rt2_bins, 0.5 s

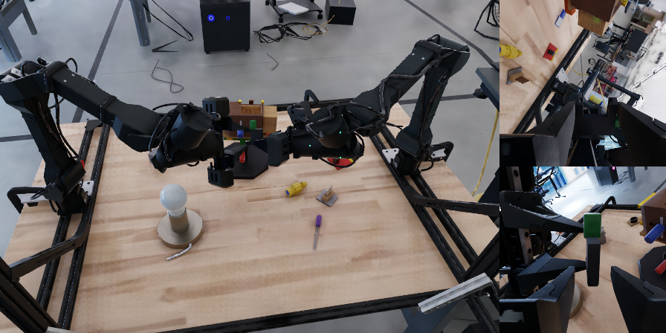R -75 -21 237, 54 79 -30, 68 -61 -40, 30. L -58 17 242, 50 -81 -31, 48 -3 87, 35. Camera -659 95 726, 72 -11 -69, -15 -99 0

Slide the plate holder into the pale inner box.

0 132 134 125 128 128 128 175 128 128 128 128 128 128 255
